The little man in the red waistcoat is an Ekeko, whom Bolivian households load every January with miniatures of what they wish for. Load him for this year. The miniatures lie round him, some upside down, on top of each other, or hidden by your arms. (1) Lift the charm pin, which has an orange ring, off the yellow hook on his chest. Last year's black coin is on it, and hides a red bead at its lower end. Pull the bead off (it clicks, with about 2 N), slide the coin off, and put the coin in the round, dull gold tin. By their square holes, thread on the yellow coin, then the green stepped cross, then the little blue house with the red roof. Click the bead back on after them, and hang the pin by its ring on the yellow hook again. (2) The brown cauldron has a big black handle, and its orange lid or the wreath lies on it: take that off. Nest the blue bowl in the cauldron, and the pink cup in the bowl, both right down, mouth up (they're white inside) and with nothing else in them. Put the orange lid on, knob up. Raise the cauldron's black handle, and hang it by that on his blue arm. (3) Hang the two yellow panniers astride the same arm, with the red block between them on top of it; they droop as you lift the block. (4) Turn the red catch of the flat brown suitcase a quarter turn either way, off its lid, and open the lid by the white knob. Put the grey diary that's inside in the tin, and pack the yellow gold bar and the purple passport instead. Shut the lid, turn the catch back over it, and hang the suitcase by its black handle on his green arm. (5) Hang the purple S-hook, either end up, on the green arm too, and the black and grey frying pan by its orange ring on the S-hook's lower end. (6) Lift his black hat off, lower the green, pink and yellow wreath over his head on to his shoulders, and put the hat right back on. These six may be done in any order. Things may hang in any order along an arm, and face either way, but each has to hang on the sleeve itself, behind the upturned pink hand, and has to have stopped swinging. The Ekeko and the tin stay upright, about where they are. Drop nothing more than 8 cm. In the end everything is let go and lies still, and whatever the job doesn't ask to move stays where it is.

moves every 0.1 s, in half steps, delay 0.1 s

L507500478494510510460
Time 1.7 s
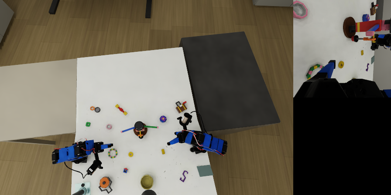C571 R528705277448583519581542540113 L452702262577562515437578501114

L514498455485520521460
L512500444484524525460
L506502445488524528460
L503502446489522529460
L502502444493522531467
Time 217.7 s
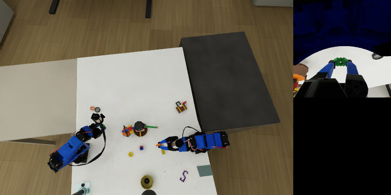C571 R508695259413548495496503600009 L437707285534586539571503430024

L536506457499538502490
L531508453496536502490
L528508451498538503490
L525506452498538503490
L523506448498538503490
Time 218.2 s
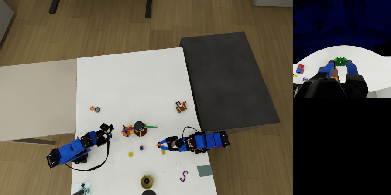C571 R508695259413548495496503600009 L447707274546585525543503410024

L524502449500538500490
L528498451499538497490
L542500458498532499490
L558502463498528499490
L547502473500520500490
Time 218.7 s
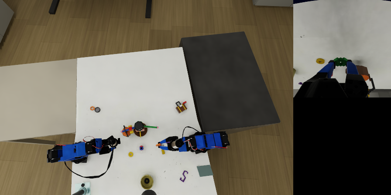C571 R508695259413548495496503600009 L456707262550586509513503401024

L551504487499510502490
L564504495499506502490
L570506497501506503490
L570506494
L561504493500504500490
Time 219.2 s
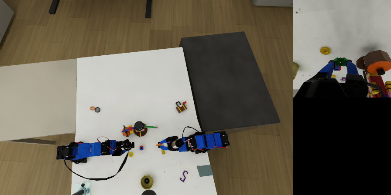C571 R508695259413548495496503600009 L470708260549587506507503400024

L549504493
L539504494499502502490
L528506496
L522508495499502502490
L517512496
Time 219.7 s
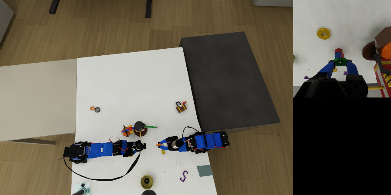C571 R508695259413548495496503600009 L482708259551586505504503400024

L512512496
L511512497
L512510496
L509510496
L509510496501502503490
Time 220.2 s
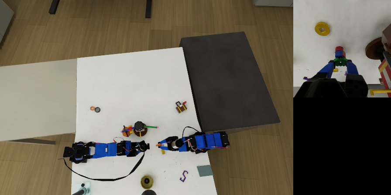C571 R508695259413548495496503600009 L486710259551586504504502400024

L505510496
L501506498
L498504499
L498504499
L497504498
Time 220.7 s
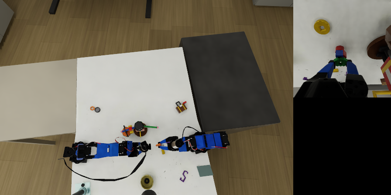C571 R508695259413548495496503600009 L487710258551586504503502400024

L498504499
L498504499
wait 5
L502502501
L502506501
L500512500
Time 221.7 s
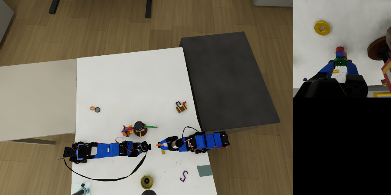C571 R508695259413548495496503600009 L487711258550586504503502400024

L500510500
L500506500
hold
hold
hold
L500502500500500500517
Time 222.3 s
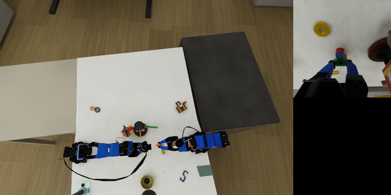C571 R508695259413548495496503600009 L487712258550586504503502400024

L500502500500500500517
L500502500500500500513
hold
hold
hold
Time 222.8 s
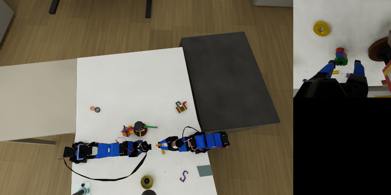C571 R508695259413548495496503600009 L488712258551586504503502400040

hold
L501488498
L502474497
L496468491500504504500
L491466488500504504500
L475476480499506513500
L463484477500508519500
L466490479499508516500
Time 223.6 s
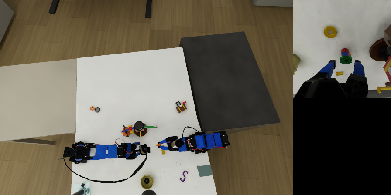C571 R508695259413548495496503600009 L482707254541591501497502400040

L472490485500506512500
L472494488501504510500
L478492491500502507500
L481496493500502507500
L484494495500502507500
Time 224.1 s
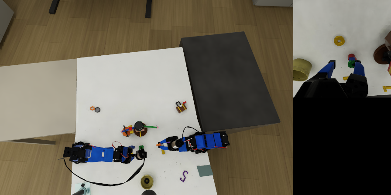C571 R508695259413548495496503600009 L477706251534594499493502400040

L484494492500502507500
L484496492
L484496495500502504500
L490496496
L494496499
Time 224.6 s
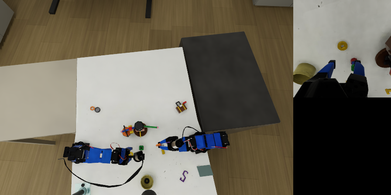C571 R508695259413548495496503600009 L474705249529596499491502400040

L496496500
hold
hold
hold
hold
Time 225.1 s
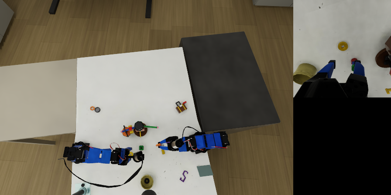C571 R508695259413548495496503600009 L473705249529596499491502400040

hold
hold
L503506499500500486500
L508514498497500470500
L504524500498500480500
L497532501
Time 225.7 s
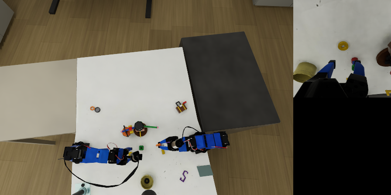C571 R508695259413548495496503600009 L473708249539592498491502400040

L500532500
L500532500
L500528500
L500522500
L500518500
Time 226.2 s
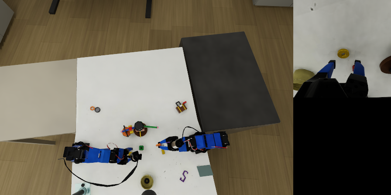C571 R508695259413548495496503600009 L473714249540592498491502400040

L500512500
L500512500
L503514499
L500518500
L500518500
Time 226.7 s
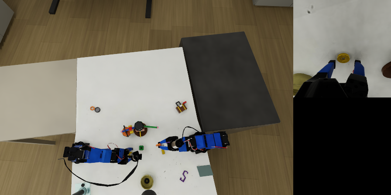C571 R508695259413548495496503600009 L473717249540591498491502400040

L502510501
L502504501
hold
hold
L502502501500500500491
L500502500500500500491
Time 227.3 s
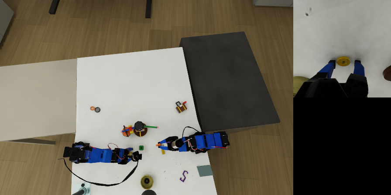C571 R508695259413548495496503600009 L473719249540592498491502400039

L502500501500500500483
L502500501500500500483
L500500500500500500483
L500500500500500500484
L500502500500500500491
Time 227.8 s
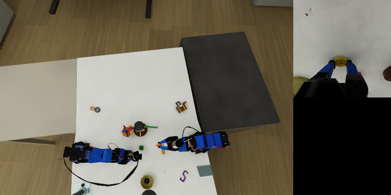C571 R508695259413548495496503600009 L473719249540592498491502400024

L500500500500500500491
L500500500500500500491
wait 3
L502476501
L503450499
L504448500
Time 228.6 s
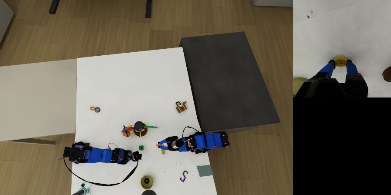C571 R508695259413548495496503600009 L472716249536593498491502400024

L507454500500500493490
L503474499
L504486500
L503494499
L503494499
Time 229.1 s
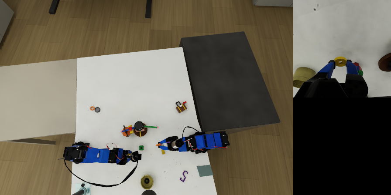C571 R508695259413548495496503600009 L473711249539592498491502400024

L503494499
L502494501
L500496500
hold
hold
hold
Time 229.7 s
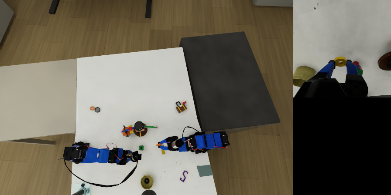C571 R508695259413548495496503600009 L473710249540592498491502400024

hold
R507500474500484500491 L525492516502494501490
R512500451500472500491 L544486527502490504490
R508502460500478500491 L534490526501492503490
R505498473500484500491 L527496524502492501490
R504496472501484503491 L530496523502492501490
R502494473500486504491 L529496525502492501490
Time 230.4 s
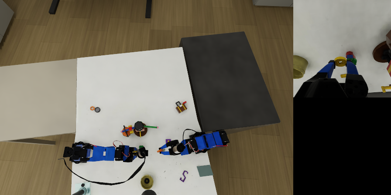C571 R509695252414548483482502598009 L481707253539592500497502400024

R504494479499488502491 L522498521502494501490
R502494482501490503491 L519498519500494500490
R500496488499494502491 L513500513
R502496489499494502491 L507508511
R503496488499494502491 L504514512501496503490
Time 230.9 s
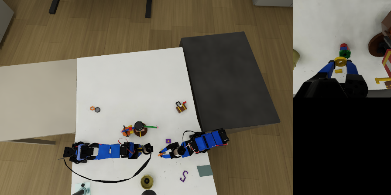C571 R510696248416548477475502597009 L486706256539592502500502400024

R502498489499494502491 L506514513
R502498489500494500491 L506512513
R502498489502494501491 L506514513500496500490
R501496491 L504510509
R501496494 L502506508
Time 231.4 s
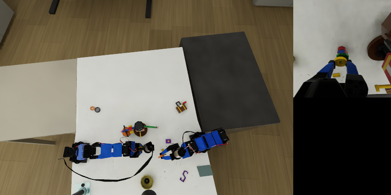C571 R510696246417549474472502596009 L486709258536593503501502400024

R500496496 L503500507
R500498496 L503502507
R500498496 L502502508
R500498496 L501502506
L502502504
hold
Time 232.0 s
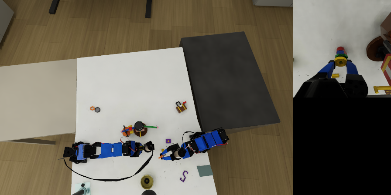C571 R510695246417548473471502596009 L487709258536593503502502400024

hold
hold
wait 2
L502500501499498497490
L504498500498496496490
hold
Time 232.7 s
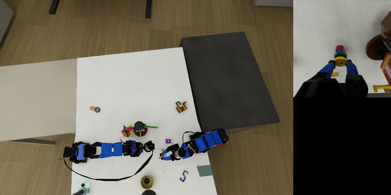C571 R510695245417548473471502596009 L488709259538592503502502400024

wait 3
L498506496499502502490
L496512495
L496516495500502504490
L496512495
L496506495
L498502496
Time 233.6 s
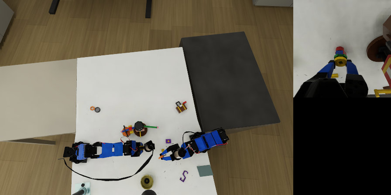C571 R510695245417548473470502596009 L488710259538592503503502400024

hold
L499502494
L498502496
L498500496
L499500497
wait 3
L499502497500500500514
L498502499500500500507
hold
L503498499
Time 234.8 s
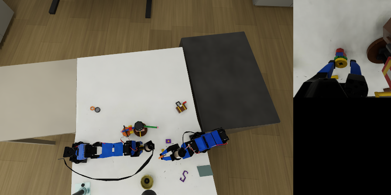C571 R510695245417548473470502596009 L487711258537593503503502400032

hold
hold
hold
R469494504496508510491 L501482498
R440488510493514519491 L502466497501502498500
R443490512495512516491 L504464498
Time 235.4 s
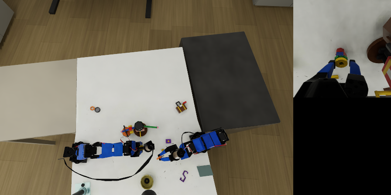C571 R506694245414543473471502596009 L487710258536593503503502400031

R445490520495516520491 L475472499
R438490528494518529491 L444478496
R461498521497512517491 L456490499
R470496519498510515491 L456492499
R462494523499512521491 L443486497501502503500
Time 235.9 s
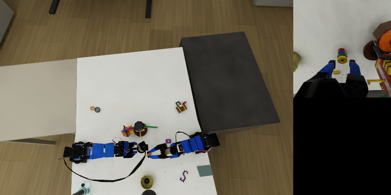C571 R494692248405526481481503598009 L479704257538592503502502400031

R464496524498512518491 L443484497
R478496517500508512491 L463492498
R484498518501508510491 L471494498
R486500522500508512491 L468492499
R488500519500508512491 L469492500
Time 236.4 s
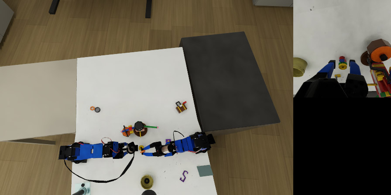C571 R488691252402512487487503599009 L469700257539592503502502400031

R489500517500506507491 L473494498
R492500516501506506491 L479494499
R493498515501506506491 L481496500
R494500513500506504491 L482498498
R493500515501506506491 L484498499
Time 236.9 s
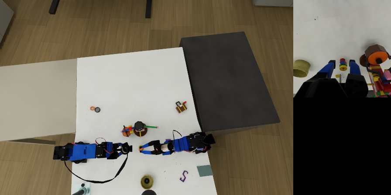C571 R486692254401506490490503599009 L463699256539592503501502400031

R494500513501506506491 L484498499
R494498513500504504491 L484498499
R496498510 L490500501
R497498508 L496502500
R497500508
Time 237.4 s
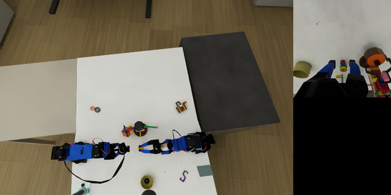C571 R485692256400503492492503600009 L461698256539592502501502400031

R499500509
R500500507
R500500504
hold
hold
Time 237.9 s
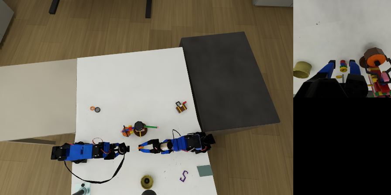C571 R484692256400503493493503600009 L460698256539592502501502400031

hold
hold
R500506500
R500512500
R499520502
R499520502
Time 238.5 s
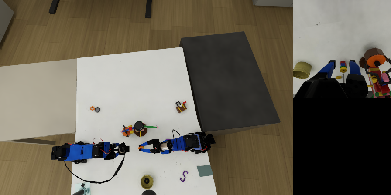C571 R485694256400503493493503600009 L460698256538592502501502400031

R499520502
R499518502
R500512500
R499510497
R499512494
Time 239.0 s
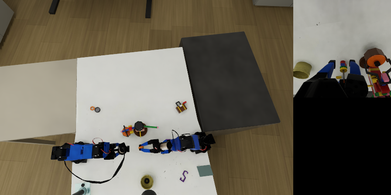C571 R485698257400503493493503600009 L460698256538592502501502400031

R498512492
R499512490502496501491
R500510493
R500504496
R500500496
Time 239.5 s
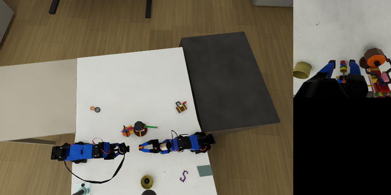C571 R484701257400503493493503600009 L460698256538592502501502400031

R500502496
R500502496
R500500496
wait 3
R499510497497500501491
R501520498
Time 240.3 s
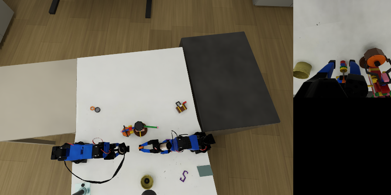C571 R484702256400502493493503600009 L460698256538592502501502400031

R503514499
R500510500
R500512500
R501514498
R500516500
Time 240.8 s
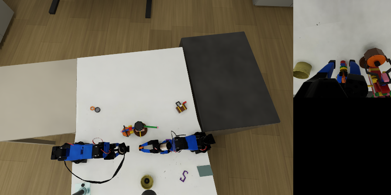C571 R484704256400500493493503600009 L460698256538592502501502400031

R502520501
R504524500499500494491
R503516499499500494491
R503510499499500494491
R504512500497500493491
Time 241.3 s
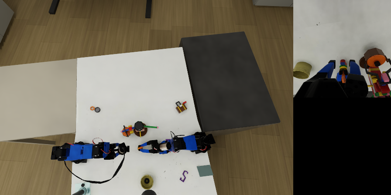C571 R484705256400496493493503600009 L460698256538592502501502400031

R504512500497500493491
R504512500499500494491
R504512500500500493491
R503510499500500493491
R502508501
R502508501
R503508499
R503506499
R502506501
R503504499
R502504501
R502504501
R503504499
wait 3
R502492501
R503480502500500496491
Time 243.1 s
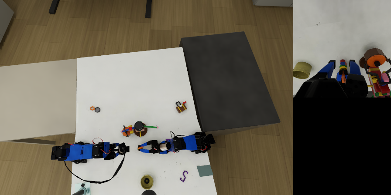C571 R484705256400497493493503600009 L460698256538592502501502400031

R503474499
R498466499
R494456499499500509491
R491446499499500513491
R489454498498500518491
